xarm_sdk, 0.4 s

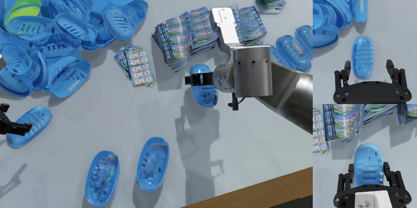R 515 -167 64, 51 3 -86, -14 -98 -12, 56. L 533 250 79, 23 -50 -83, -83 -55 11, 69. Camera 119 64 816, 44 -13 -89, -28 -96 0
right.set_servo_cartesian([515.2, -167.1, 64.0, -171.9, -29.7, -12.2])
right.set_gripper_position(686)
left.set_servo_cartesian([533.4, 249.5, 79.4, 172.5, -32.7, -52.2])
left.set_gripper_position(842)

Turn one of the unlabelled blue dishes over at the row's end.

right.set_servo_cartesian([517.6, -171.2, 59.0, -177.1, -30.0, -9.9])
right.set_gripper_position(195)
left.set_servo_cartesian([536.9, 253.9, 71.1, 177.0, -31.1, -56.0])
left.set_gripper_position(850)
